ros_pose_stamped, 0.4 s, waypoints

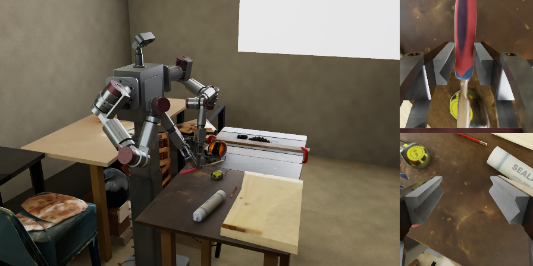R 374 -270 176, 44 27 -86, 44 -90 -5, 55. L 329 -123 85, 6 -51 -86, -61 66 -44, 23. Camera 942 -1736 901, -32 88 -34, 94 34 0
right_pose: {position: {x: 0.3740, y: -0.2702, z: 0.1762}, orientation: {x: -0.940, y: -0.211, z: -0.255, w: 0.084}}
right_gripper: {position: 0.0546}
left_pose: {position: {x: 0.3291, y: -0.1226, z: 0.0852}, orientation: {x: 0.322, y: -0.908, z: 0.260, w: 0.057}}
left_gripper: {position: 0.0232}

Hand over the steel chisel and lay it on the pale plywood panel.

right_pose: {position: {x: 0.3281, y: -0.1730, z: 0.1641}, orientation: {x: -0.941, y: -0.258, z: -0.175, w: 0.130}}
right_gripper: {position: 0.0536}
left_pose: {position: {x: 0.3737, y: -0.1035, z: 0.1315}, orientation: {x: 0.122, y: -0.959, z: 0.244, w: -0.079}}
left_gripper: {position: 0.0000}
